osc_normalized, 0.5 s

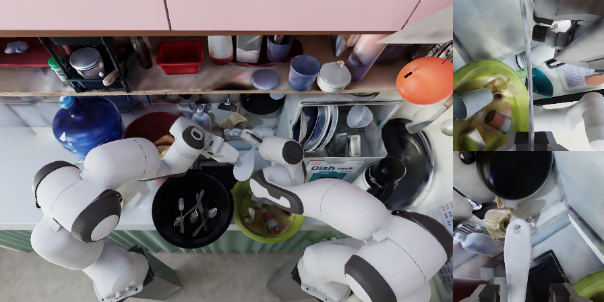R 421 -144 330, 57 24 -79, -32 -82 -48, 39. L 351 -55 311, -32 -81 -49, -44 -33 84, 3. Camera -135 -12 1233, 51 0 -86, 0 -100 0

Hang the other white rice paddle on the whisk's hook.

[0.031, 0.009, -0.039, 0.000, 0.000, 0.000, 0.01, 0.000, 0.000, 0.000, 0.000, 0.000, 0.000, 0.99]
